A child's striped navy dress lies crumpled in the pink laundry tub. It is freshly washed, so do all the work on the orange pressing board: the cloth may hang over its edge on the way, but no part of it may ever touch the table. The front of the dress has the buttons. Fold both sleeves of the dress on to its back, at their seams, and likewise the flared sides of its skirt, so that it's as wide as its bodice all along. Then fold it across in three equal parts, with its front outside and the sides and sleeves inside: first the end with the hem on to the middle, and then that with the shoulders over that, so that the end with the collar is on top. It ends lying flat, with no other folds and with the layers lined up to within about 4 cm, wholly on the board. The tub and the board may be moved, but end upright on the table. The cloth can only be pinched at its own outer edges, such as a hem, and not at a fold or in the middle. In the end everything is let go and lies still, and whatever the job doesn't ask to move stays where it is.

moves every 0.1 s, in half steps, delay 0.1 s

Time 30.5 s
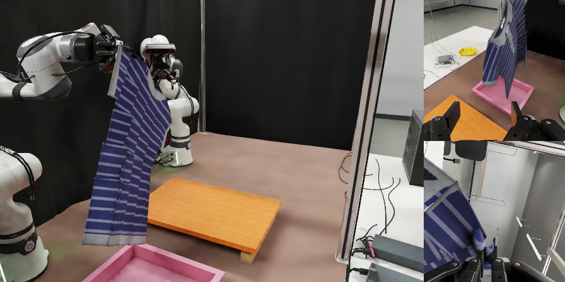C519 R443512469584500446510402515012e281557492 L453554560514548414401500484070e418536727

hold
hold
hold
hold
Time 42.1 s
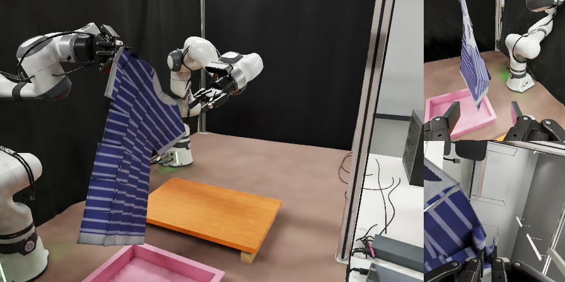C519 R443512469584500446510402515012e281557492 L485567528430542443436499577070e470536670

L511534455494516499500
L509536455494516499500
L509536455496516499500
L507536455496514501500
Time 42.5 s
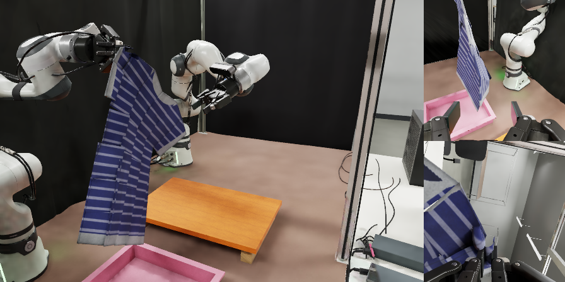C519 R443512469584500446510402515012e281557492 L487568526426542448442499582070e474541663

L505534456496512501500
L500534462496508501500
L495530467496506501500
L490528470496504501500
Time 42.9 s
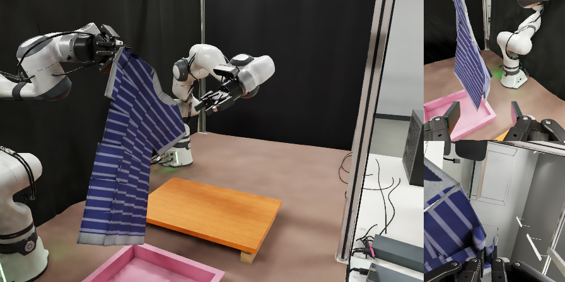C519 R443512469584500446510402515012e281557492 L489569524424543451446500584070e478545659

L490526474
L490526474
L491526478
L495520483
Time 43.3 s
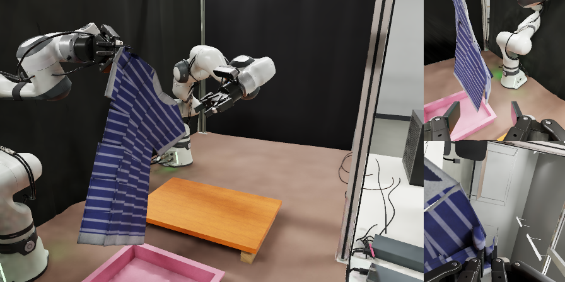C519 R443512469584500446510402515012e281557492 L489570522423542452447500585070e479547657

L498512490
L501502494
L500496498
L500494500
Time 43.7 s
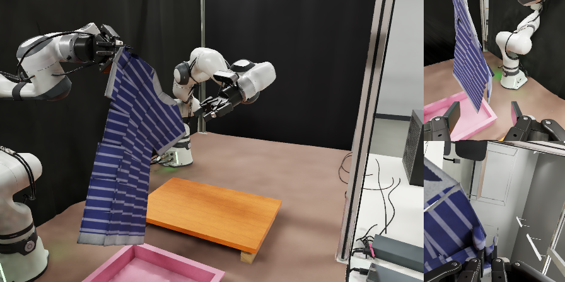C519 R443512469584500446510402515012e281557492 L488573520422541452448501585070e479549655

hold
hold
hold
hold
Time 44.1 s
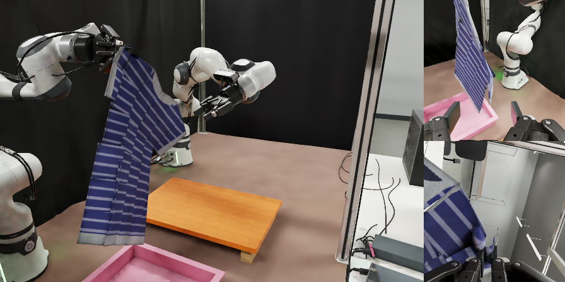C519 R443512469584500446510402515012e281557492 L488572520423541452448501585070e479549655

L497500504
L497500504
L499502504
L499502504
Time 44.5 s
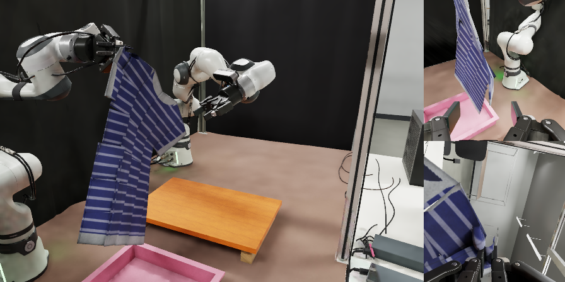C519 R443512469584500446510402515012e281557492 L488572519423541452448502585070e479548655

L499504504
L499504504
L499504504
hold
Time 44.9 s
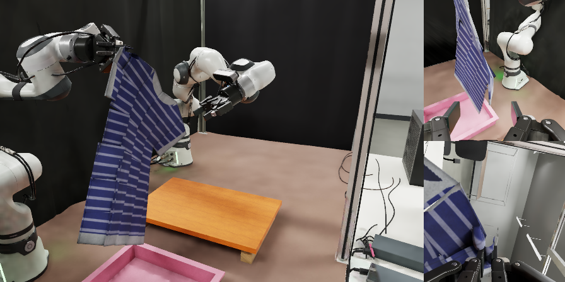C519 R443512469584500446510402515012e281557492 L488572520423541452447501585070e479548655

hold
hold
hold
hold
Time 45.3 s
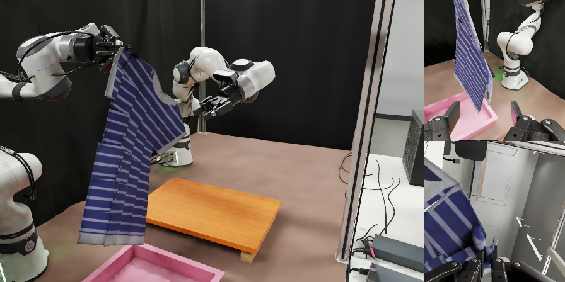C519 R443512469584500446510402515012e281557492 L488572520423541451447501585070e478548656

L478514486
L456524473500498498500
L448528470
L444530469499498496500
L451526474
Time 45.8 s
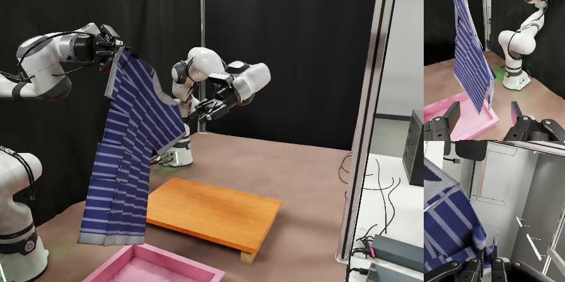C519 R443512469584500446510402515012e281557492 L483575516424542451446501584070e476548655

L461522480
L468518485
L477512490
L481510491
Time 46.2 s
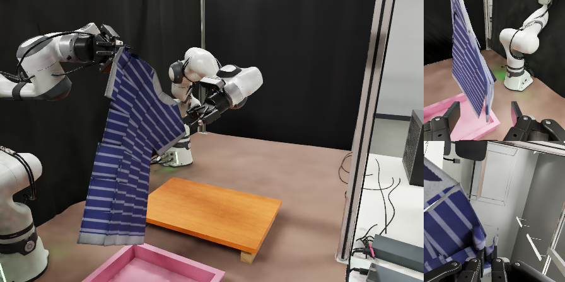C519 R443512469584500446510402515012e281557492 L476579513425542450445501584070e474547654

L485508492
L485506492
L483508489
L483508489
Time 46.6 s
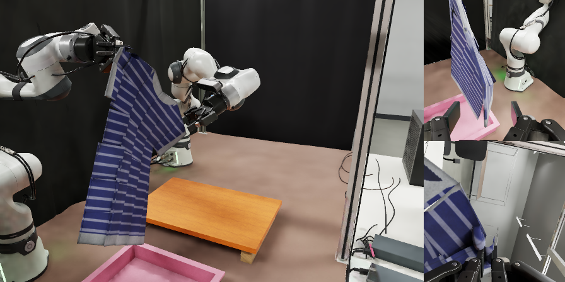C519 R443512469584500446510402515012e281557492 L474580512425543450445501584070e473547654

L482510487
L487508490
L493506493
L499504496498500498460
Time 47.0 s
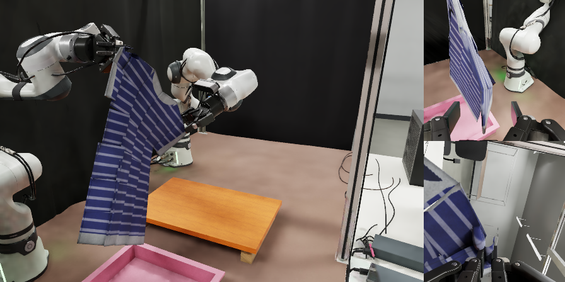C519 R443512469584500446510402515012e281557492 L472581511425543450445501584070e472547653

L501502496498500498460
L501502496498502500460
L500500498498502500460
L502500498498502500460
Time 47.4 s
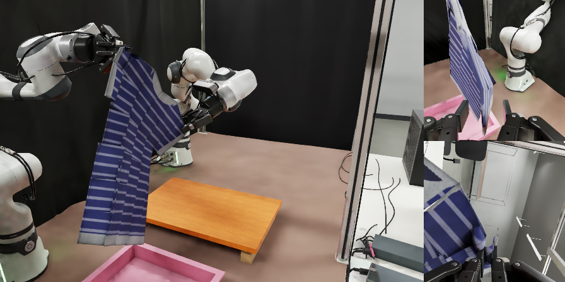C519 R443512469584500446510402515012e281557492 L471581510425543450445502584045e472547653

L504500499500500500460
L504500499500500500469
L502500498500500502478
L500500498500500500487
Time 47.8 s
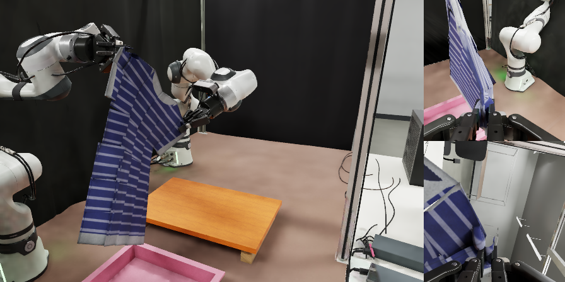C519 R443512469584500446510402515012e281557492 L472581510425543450446503584013e472547653

L500500498500500500488
L498500498500500500488
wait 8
R524506502504498503490 L527490506501494492490
R550512502507496507490 L556480515500486484490
R568516502509494509490 L573472523501482478490
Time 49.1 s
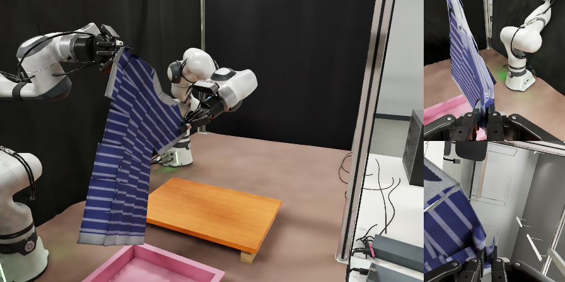C519 R444513469584501446510402515012e282556492 L473581510426544449445504583013e472547654

R587514503512494512490 L586462535502478476490
R594510506512494512490 L587458542504476474490
R596504509512494512490 L582464545506476477490
R597504511512492512490 L580468549506476477490
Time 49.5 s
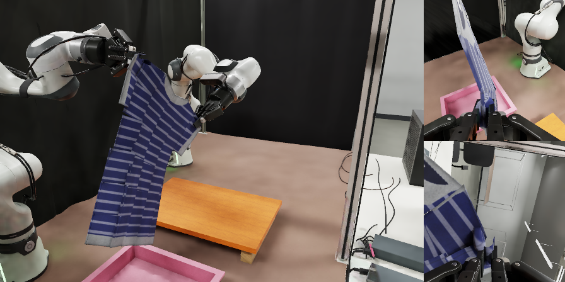C519 R453517469585508449515402510012e288549491 L487577511438553441438513577013e472544657

R599506511512492512490 L577472550505476479490
R595506513512492512490 L574474548505476479490
R597506513512492514490 L573474550505476479490
R597506513512492514490 L573472550505474479490
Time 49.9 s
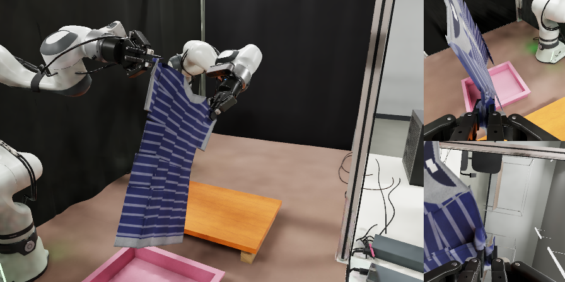C519 R465519469586516452521402504012e298541489 L500572515453560436432522570013e471540662

R595506513512492512490 L572474547505474479490
R595508513512492514490 L571474549503474478490
R597508513512492514490 L573474550503474478490
R593508514512492514490 L571476549503476480490
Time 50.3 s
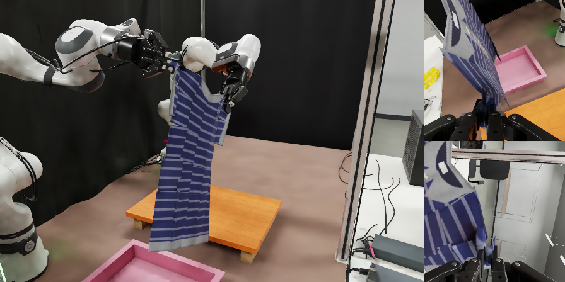C519 R477522469587524456527404499012e308534485 L513567519470566431428532562013e470537666

R595510517512492514490 L573476550505476479490
R596514519512492514490 L575474550503476478490
R592514520512494514490 L572476547503476480490
R594516520512494516490 L572474547503476480490
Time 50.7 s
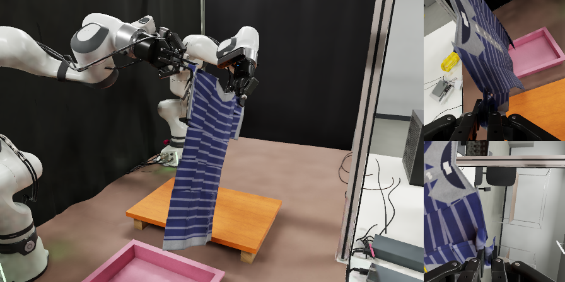C519 R489524469587531461532405495012e320529481 L526562524487569429427542554013e469535670

R594516520512494516490 L574474548503474480490
R592516520512494516490 L572476547503476480490
R594518520511494518490 L574476548503476480490
R594518520511494518490 L576476548503476478490
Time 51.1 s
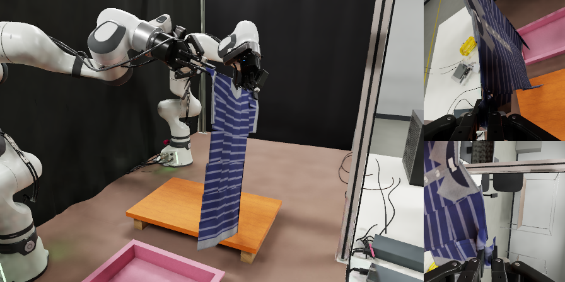C519 R501526470586538466537408490012e332526477 L539557528504570429427551546013e469534672

R592518522511494518490 L572478545501476480490
R594518522511492518490 L572476545501476480490
R594520522513492518490 L574476546501476480490
R591518524511494518490 L572476545501476480490
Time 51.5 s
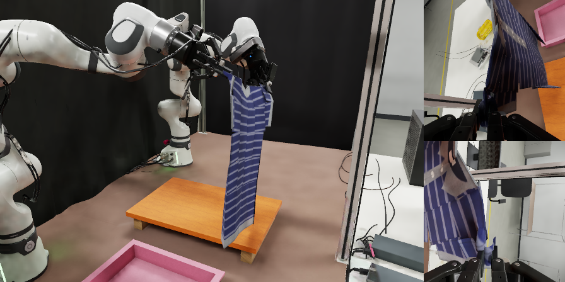C519 R513529470584546471543411486012e344526473 L552553532522568430430561538013e469534673

R593520524511494518490 L574476546501476480490
R593520526512494516490 L574476544501476480490
R589520528512492516490 L571480541501476480490
R569516527508494513490 L552488532502482486490
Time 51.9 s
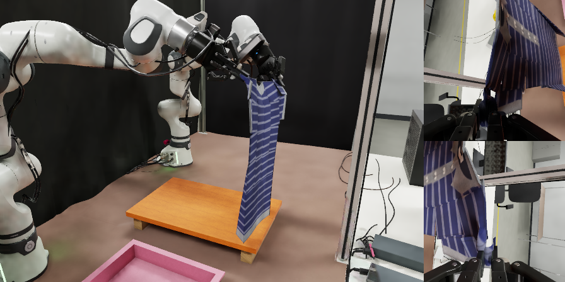C519 R526531470582553477550415482012e358527470 L566547538540564434436571530013e470534673

R559514527506494513490 L542492527502484490490
R550512528506496513490 L539496522499486492490
R544510529506496513490 L537494520499486492490
R540510528506496511490 L535494520499488492490
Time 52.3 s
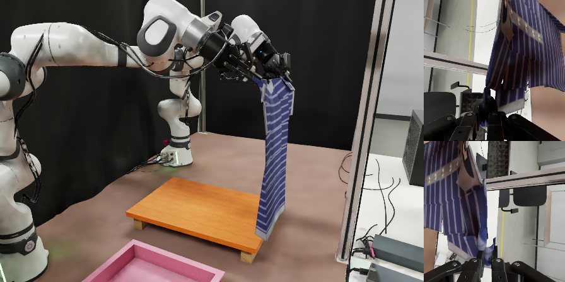C519 R533533470580556480553417481012e367530468 L571545540547561437439575526013e470534673

R534512529504496511490 L530496517501490494490
R528512529505496509490 L524496516501490496490
R524512530505496509490 L522496514501490496490
R522512530503496509490 L523494512501490496490
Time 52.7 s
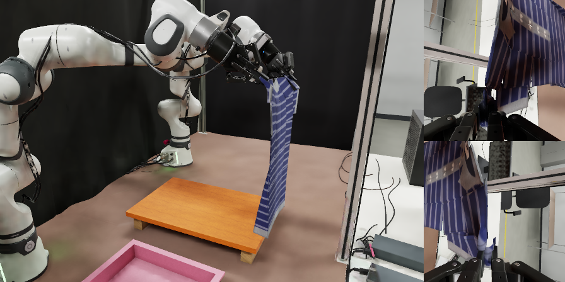C519 R537533470580558482554419479012e372532467 L575544542552559439441577525013e470534672

R520512529502498510490 L523494512499492496490
R518512529502498510490 L521494509499492496490
R514512528503498509490 L515496508500492498490
R510512528503498509490 L511498508500494500490
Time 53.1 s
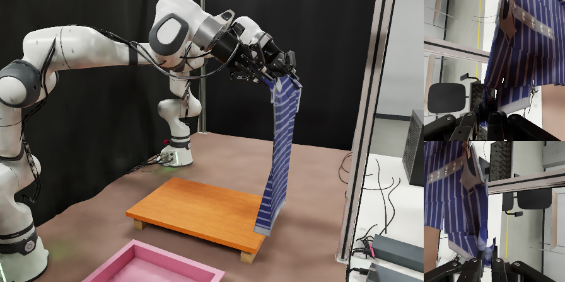C519 R540533470579559483555420479012e375533467 L578543542555558440443579523013e470535672

R506512527501498508490 L505498507
R502510529501498508490 L505498507
R500510528501498506490 L505498505
R500510528501498506490 L505498507
